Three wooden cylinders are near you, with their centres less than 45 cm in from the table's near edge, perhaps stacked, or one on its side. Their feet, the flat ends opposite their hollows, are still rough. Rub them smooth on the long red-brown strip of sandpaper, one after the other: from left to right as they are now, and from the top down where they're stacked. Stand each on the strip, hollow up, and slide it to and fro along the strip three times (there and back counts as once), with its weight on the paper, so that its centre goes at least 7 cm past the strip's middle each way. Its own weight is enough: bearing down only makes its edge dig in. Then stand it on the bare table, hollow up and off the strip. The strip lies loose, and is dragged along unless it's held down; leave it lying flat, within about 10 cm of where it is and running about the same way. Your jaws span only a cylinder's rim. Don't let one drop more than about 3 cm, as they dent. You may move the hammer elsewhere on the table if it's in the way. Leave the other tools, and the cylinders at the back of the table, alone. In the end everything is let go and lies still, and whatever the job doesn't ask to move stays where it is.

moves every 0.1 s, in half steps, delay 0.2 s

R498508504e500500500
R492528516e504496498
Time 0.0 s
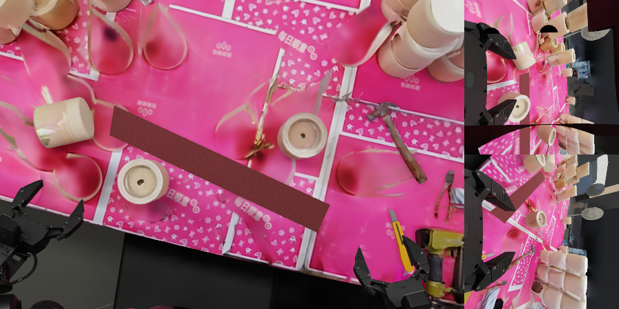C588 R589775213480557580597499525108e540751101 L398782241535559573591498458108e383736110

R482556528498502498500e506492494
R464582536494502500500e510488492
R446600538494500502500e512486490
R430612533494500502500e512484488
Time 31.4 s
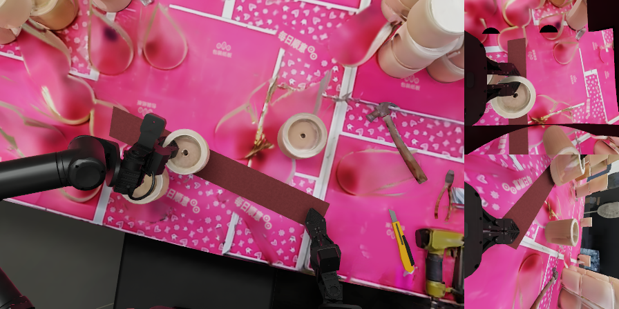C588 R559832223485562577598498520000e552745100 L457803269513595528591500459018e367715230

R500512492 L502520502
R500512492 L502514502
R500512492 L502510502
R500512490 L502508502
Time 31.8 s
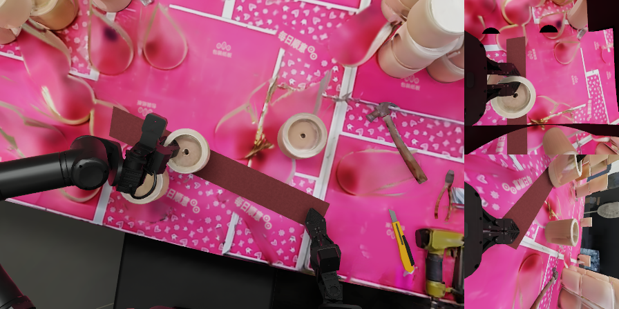C588 R559832223485562577598498520000e552745100 L457807269512595528592500460018e368717230

R500512492 L502508502
R500512492 L502510502
R500512490 L502508500
R500512490 L510504494496498492490
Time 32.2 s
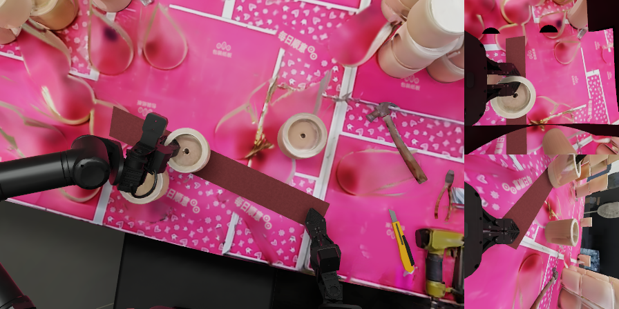C588 R559832223485562577598498520000e552745100 L457808270512595528592500460018e369717230

R500512492 L518502490494498484490
R500512492 L530502480494500488490
R500512490 L538502472
R500512492 L550500468
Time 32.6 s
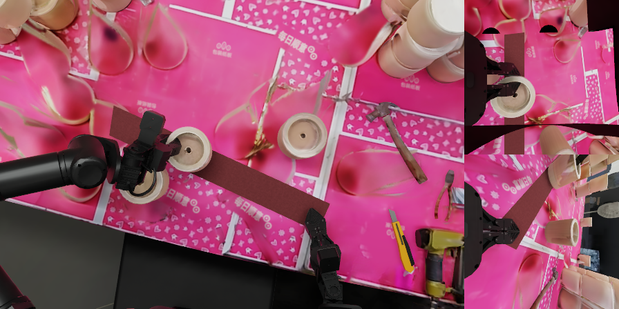C588 R559832223485562577598498520000e552745100 L459808270517595528592495461019e368718229

R500512492 L548504470
R500512490 L546506474
R500512490 L544506474
R500512492 L544504470
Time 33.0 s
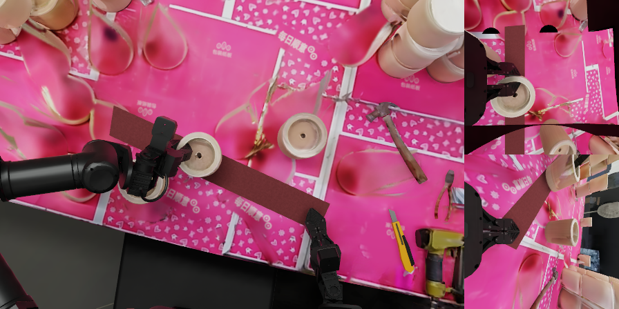C588 R559832223485562577598498520000e552745100 L467808267518595527592494461019e373720232

R498512492 L544506470
R498512490 L546506468
R498512490 L546510470
R498512490 L544512470
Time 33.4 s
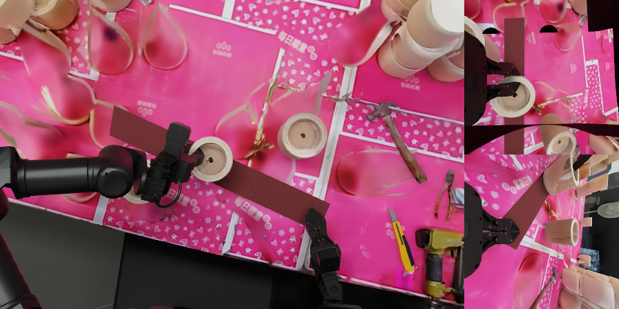C588 R559832223486562577598498520000e552745100 L476808263518594527592494461019e379722235

R498512490 L544510468
R498512490 L544508464
R498512490 L544508462
R498512490 L544510466
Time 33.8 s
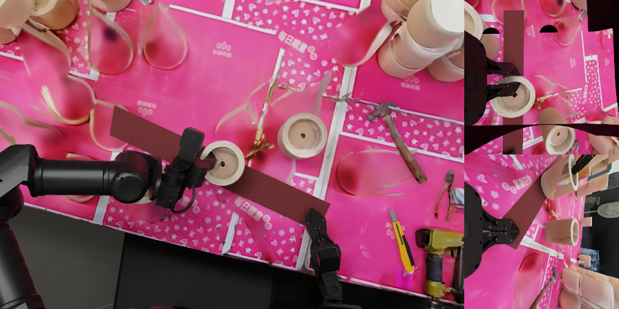C588 R559832223486562577598498520000e552745100 L483808261518594528592494462019e385725237

R498512490 L544508466
R496512490 L542506464
R496512490 L540504464
R496512490 L526508474
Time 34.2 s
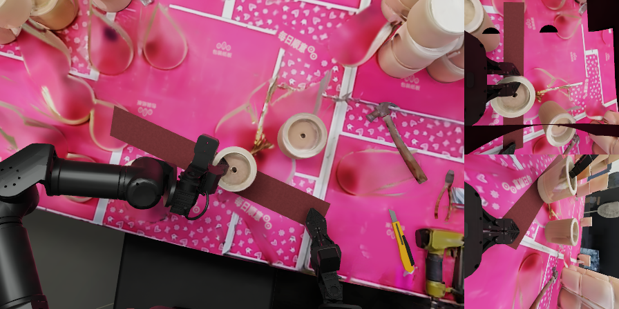C588 R559832223486562577598498520000e552745100 L491808257518594528592494462019e392727238

R496512490 L524510482
R496512490 L524506482
R496512490 L526502476
R496512490 L534508476e534500506
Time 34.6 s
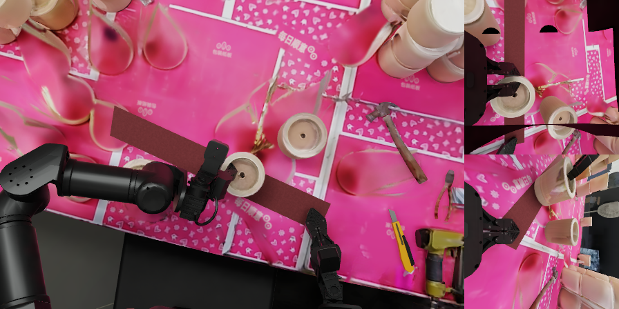C588 R559832223486562577598498520000e552745100 L495808254518595527592493461019e397728239

R496512490 L530506478e526496506
R496512490 L510508490
R496512490 L510508490
R496512490 L512506488
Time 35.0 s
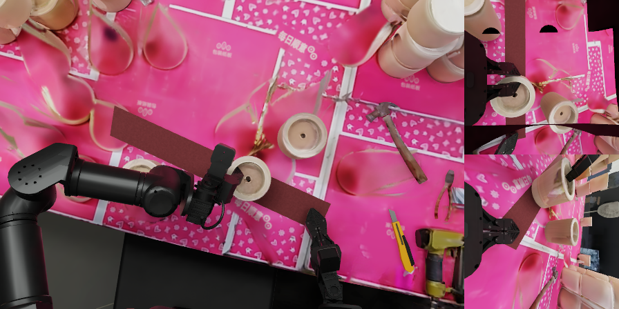C588 R559832223486562577598498520000e552745100 L500808251519595526592493461019e401728240

R496512490 L512504486
R496512490 L512504486
R496512490 L508504488
R496512490 L504508490e506494504
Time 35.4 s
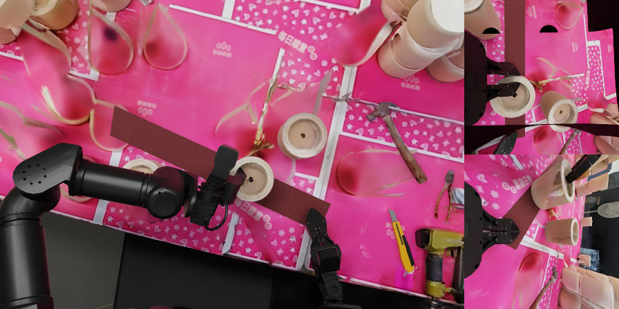C588 R559832223486562577598498520000e552745100 L502808251519595527592493461019e402728240

R496512490 L502510492e504492504
R496512490 L502508492
R496512490 L500500500500500500490
R496512490
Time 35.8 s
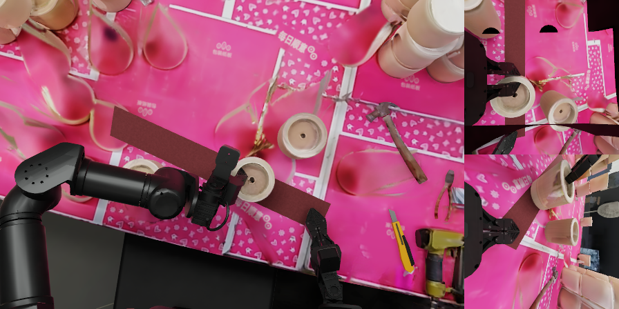C588 R559832223486562577598498520000e552745100 L502808250519595526592493461019e403727240

R496512490
R496512490
R496512490
R496512490
R496512490
R496512490
R496512490
R496512490
R496512490
R496512490
R496512490 L488502504502502506490
R496512490 L476504510502504510490
R496512490 L456506522504502514490
R496512490 L440510532506498514490
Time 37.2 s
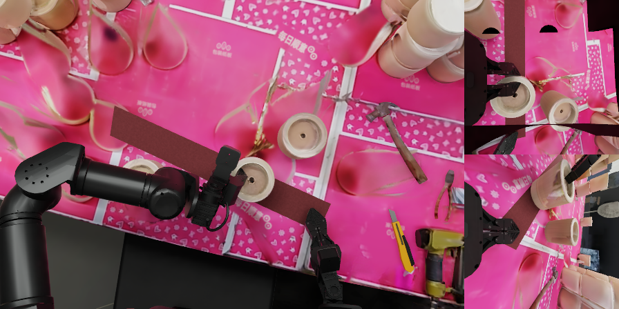C588 R559832223486562577598498520000e552745100 L502808250518595527591494460018e403727241

R496512490 L428510535504496512490
R498512490 L424512535502498508490e452474500
R498512490 L422512535502498506490e448472496
R498514490 L418510535502498508490
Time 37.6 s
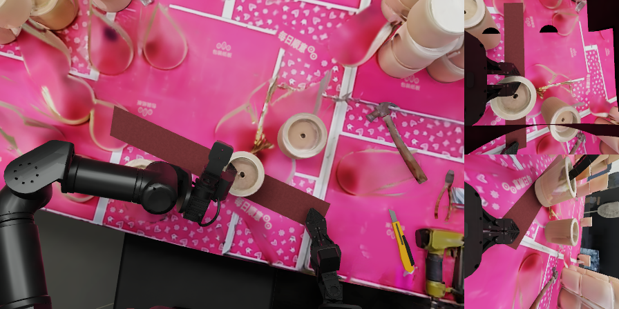C588 R559832223486562577598498520000e552745100 L494808255514595528591499459019e399723241

R498514490 L418510533502496506490
R498512490 L420510531502496506490
R500512490 L422508529500498506490
R500514490 L422508529500498506490
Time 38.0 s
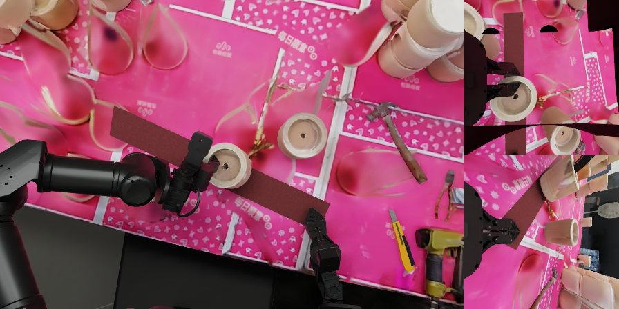C588 R559832223485562577598498520000e552745100 L482808260514595529591499459019e388719239

R500514490 L422506531500496506490
R500512490 L424506529502498506490
R500512490 L424504531502498506490
R500512490 L424504529500496506490
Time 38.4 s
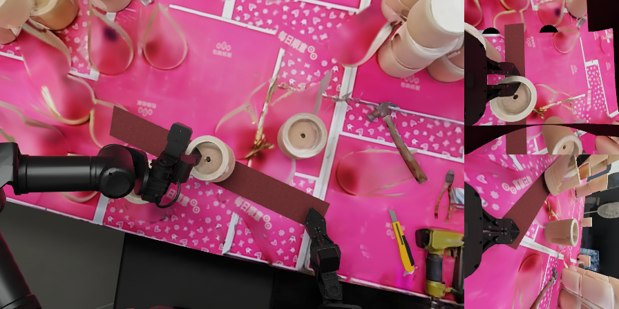C588 R559832223485562577598498520000e552745100 L468808265513595529591500458019e378715236

R500512490 L430504529
R500512490 L436504529
R500512490 L466504516498498494490
R500512490 L492504504494498484490
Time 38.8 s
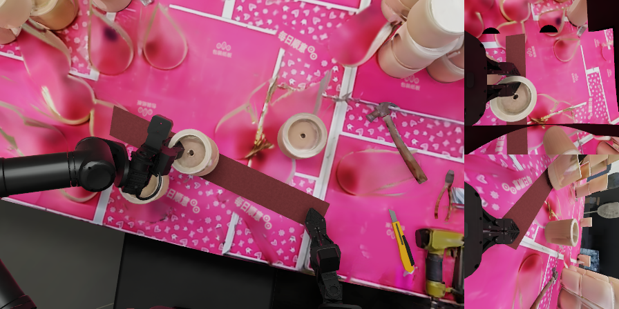C588 R559832223485562577598498520000e552745100 L458808269513595528591500459019e371713232

R500512490 L514506496496498490490
R500512490 L524506490
R500512490 L532506484
R500512490 L534504480
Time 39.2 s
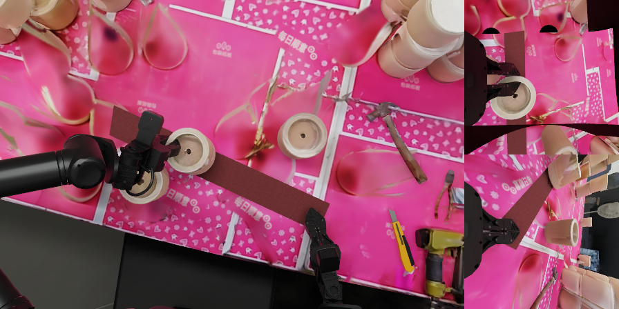C588 R559832223485562577598498520000e552745100 L459808269519595526591493459018e368713231

R500512490 L540502474
R500512490 L546500468
R500512490 L546498466
R500512490 L544496470
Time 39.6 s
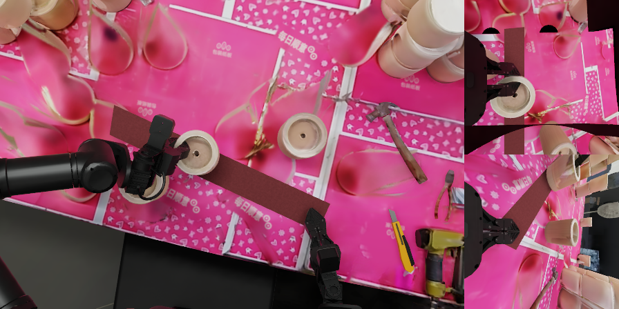C588 R559832223486562577598498520000e552745100 L466808267518595527592494460019e374715234

R500512490 L544496474
R500512490 L544500478
R500512490 L544502482
R500512490 L544502480
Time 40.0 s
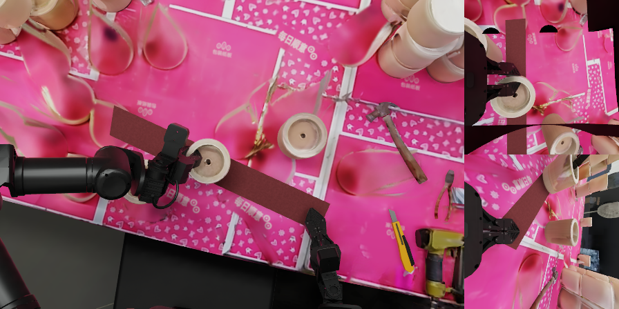C588 R559832223486562577598498520000e552745100 L473808262518595526591494460019e379717236

R500512490 L544502478
R498512490 L544502476
R498512490 L542502474
R498512490 L542504474
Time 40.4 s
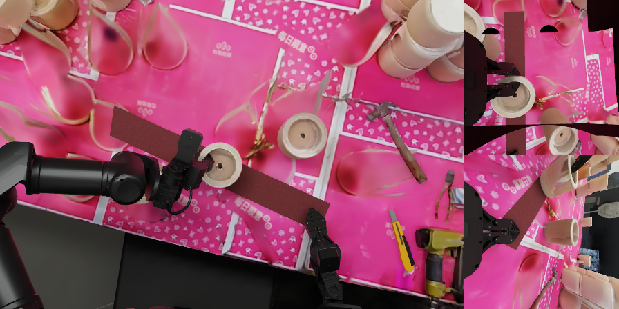C588 R559832223486562577598498520000e552745100 L482808259518595527592494460019e386719239

R498512490 L544508476
R498512490 L544504474
R498512490 L542500468
R498512490 L542498466
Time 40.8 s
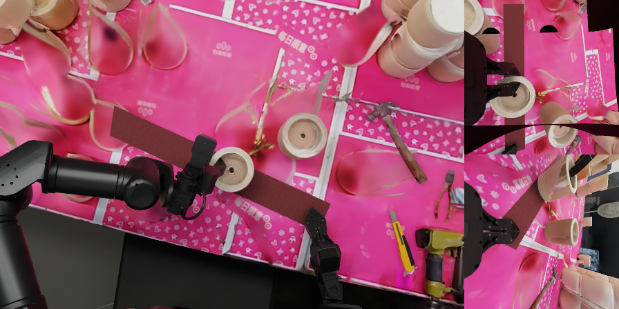C588 R559832223486562577598498520000e552745100 L489808257518594528592494460019e392721240

R498514490 L542500472
R498514490 L542500478
R496512490 L538500482
R496512490 L536496480
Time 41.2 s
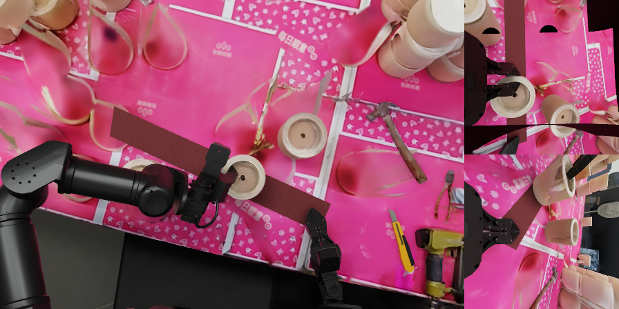C588 R559832223486562577598498520000e552745100 L497808252518595527591494460019e399723241

R496512490 L510500492500500504490
R496512490 L488504504502500508490
R496512490 L460506520504500512490
R496512490 L440508530506498514490
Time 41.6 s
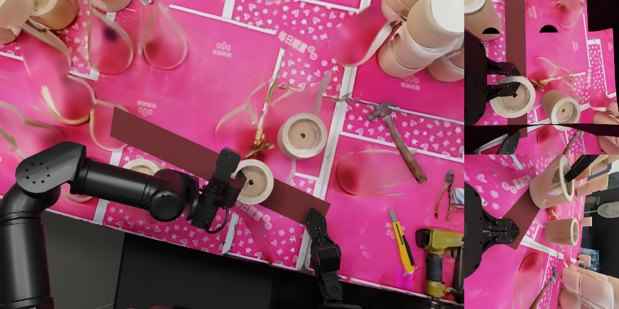C588 R559832223486562577598498520000e552745100 L502808249517595526591495459018e404724241

R496512490 L428512537504496510490
R498512490 L426516537502498506490e452476498
R498514490 L420514537502498506490e448474496
R498514490 L412512537502496510490
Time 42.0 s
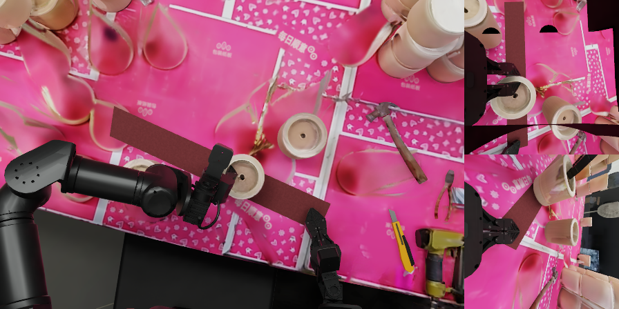C588 R559832223486562577598498520000e552745100 L494808253515595528591498458018e399722241

R498512490 L416510533502496508490
R500512490 L418510531502498506490
R500514490 L420510531500498506490
R500514490 L420508531500496508490
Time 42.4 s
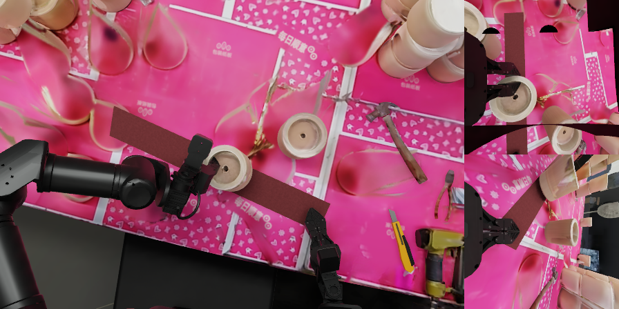C588 R559832223485562577598498520000e552745100 L482808259514595529591499458020e389717240

R500512490 L420508531500496506490
R500512490 L424512531500496506490
R500512490 L446510520502496506490
R500514490 L450508518502498506490
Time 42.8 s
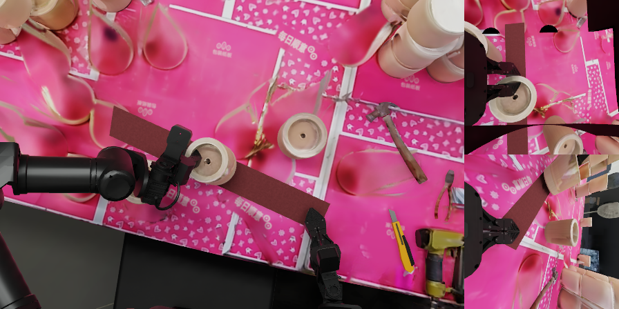C588 R559832223485562577598498520000e552745100 L470808264514595528591499458020e379714237

R500512490 L446508520
R500512490 L444508520500496506490
R500512490 L456506516500496506490
R500512490 L462510516502496506490
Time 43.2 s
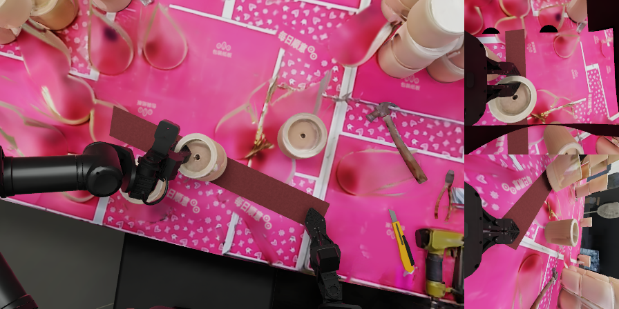C588 R559832223485562577598498520000e552745100 L463808266513595529591500458020e374712235

R502512490 L466514516
R502512490 L464510516
R502512490 L462508516502496506490
R502512490 L460508516502496506490
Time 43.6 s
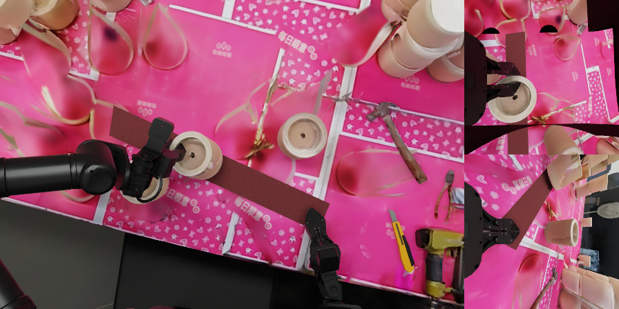C588 R558832223485562577598498520000e552745100 L461808267514595528591499458020e372711233

R502512490 L464506514500498506490
R502512490 L466506512500498506490
R502512490 L470506510500496504490
R502512490 L476506508
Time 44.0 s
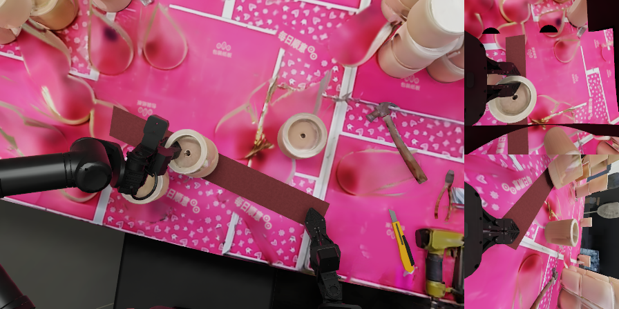C588 R558832223485562577598498520000e552745100 L457808269513595529591500458021e370711232

R502512490 L480506506
R502512490 L482506506
R502512490 L484508506
R502512490 L500500500500500500490
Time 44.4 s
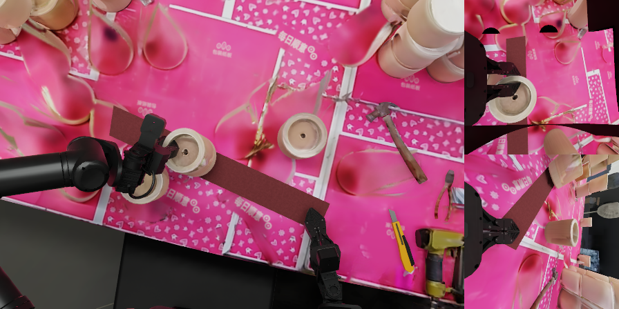C588 R558832223485562577598498520000e552745100 L456808269513595528591500459021e369710232

R502512490
R502512490
R502512490 L494502502
R502512490 L494502502
R502512490 L494502502
R502512490 L494502502
R502512490 L494502502
R502512490 L496502502
R502512490 L496502502
R502512490 L494502502
R502512490 L494502502
R502512490 L504502500496498494490
R502512490 L512502496494496486490
R502512490 L524500488496498490490
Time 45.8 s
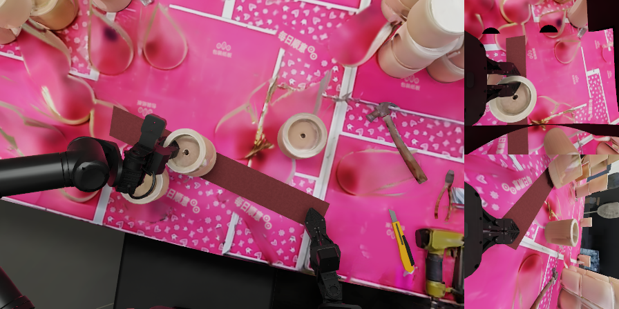C588 R558832223485562577598498520000e552745100 L457808269514595528591499459020e369711232

R502512490 L532500482
R502512490 L542500478
R502512490 L542500476
R502512490 L544500476
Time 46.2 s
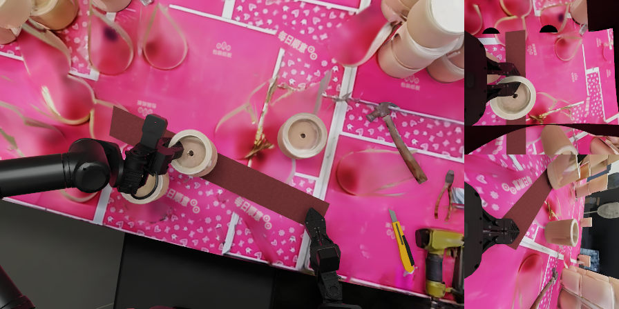C588 R558832223485562577598498520000e552745100 L461808268518595527592494460018e370712232

R502512490 L550498470
R502512490 L554496464496502496490
R500512490 L554496464496504496490
R500512490 L554498468496504496490
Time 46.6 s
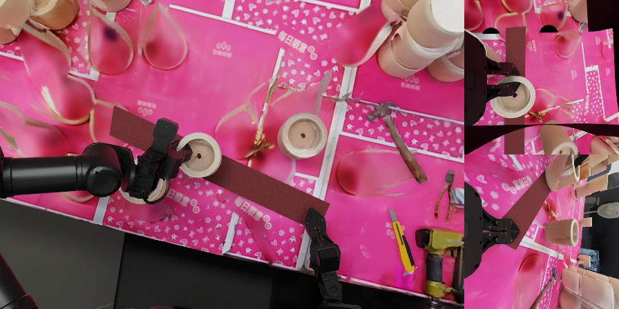C588 R559832223485562577598498520000e552745100 L467808265516595528592496462018e376714235

R500512490 L552502474498504496490
R500512490 L554504476498504496490
R500512490 L552502472496502496490
R500512490 L554500466496502496490
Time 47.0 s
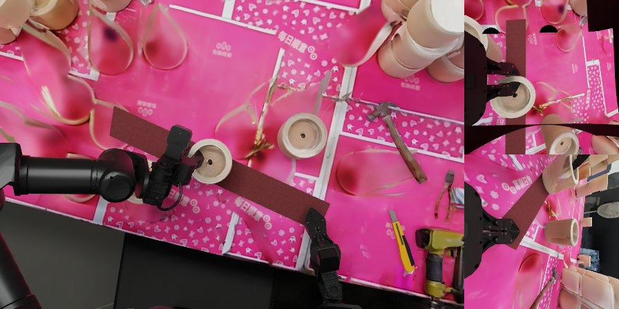C588 R559832223486562577598498520000e552745100 L475808262516595528592496462019e382716238

R500512490 L552498464496504496490
R498512490 L552496464496506496490
R498514490 L550496468496504496490
R498514490 L550500472
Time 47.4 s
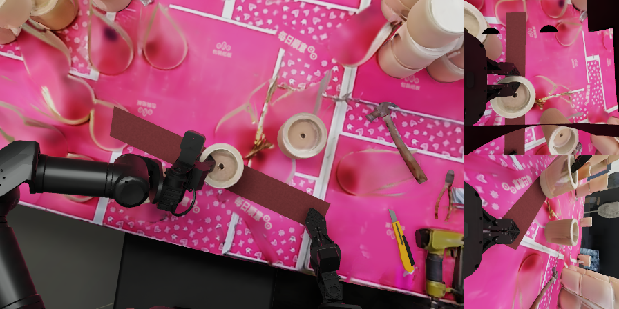C588 R559832223486562577598498520000e552745100 L482808259516595527592496462019e387717240

R498512490 L550500474
R498512490 L550496472
R498512490 L552494468
R498512490 L550494468
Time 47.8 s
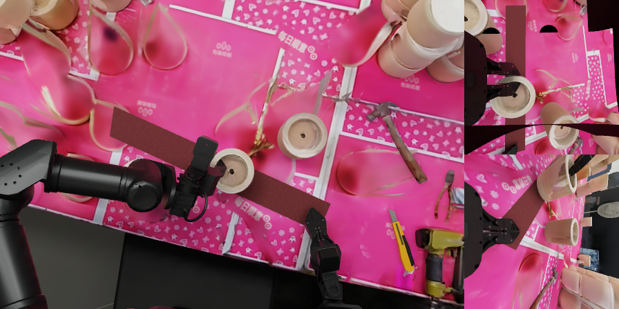C588 R559832223486562577598498520000e552745100 L490808255516595527592495462019e395720241

R498512490 L550496474
R498512490 L548500480
R498512490 L546500478
R498512490 L520498486500502500490
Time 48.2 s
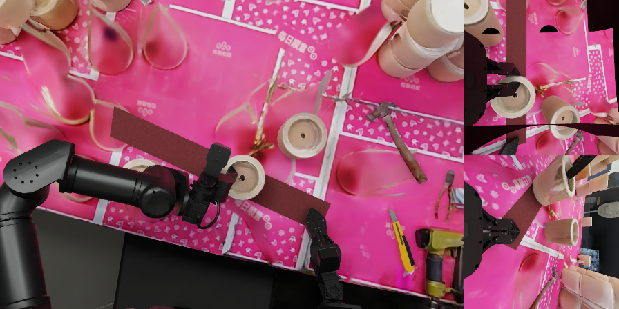C588 R559832223486562577598498520000e552745100 L498808252516595527592495461019e401721242

R498512490 L494496492502502506490
R496512490 L468500506504502510490
R498512490 L454504518504502512490
R498512490 L444506526502500508490
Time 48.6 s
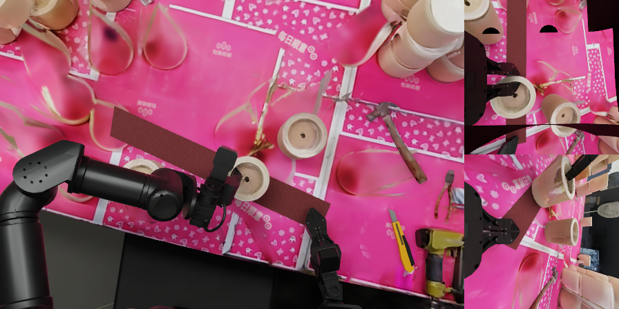C588 R559832223486562577598498520000e552745100 L497808251513595528592499460018e402721242

R498512490 L438508529
R498514490 L434506527
R500514490 L432504527
R500514490 L432508527
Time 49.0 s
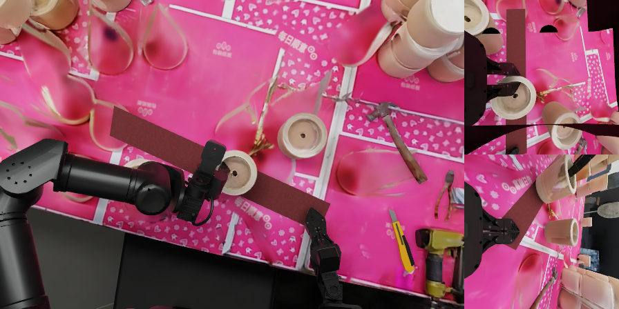C588 R559832223485562577598498520000e552745100 L489808255511595529592501460018e396719242

R500512490 L434508525
R500512490 L432506525
R500514490 L432506525
R500514490 L432504525
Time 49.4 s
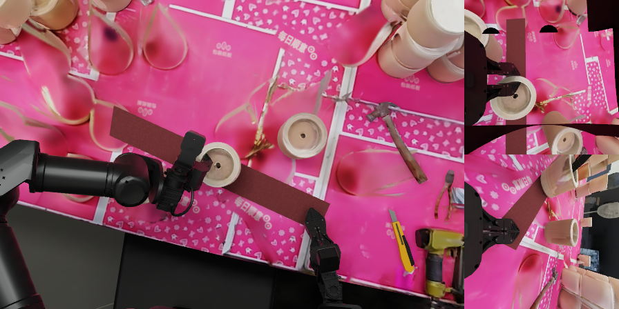C588 R559832223485562577598498520000e552745100 L477808261512595529592501460018e386715239

R502512490 L434502523
R502512488 L458506514
R502514488 L466504512
R502514490 L464504512
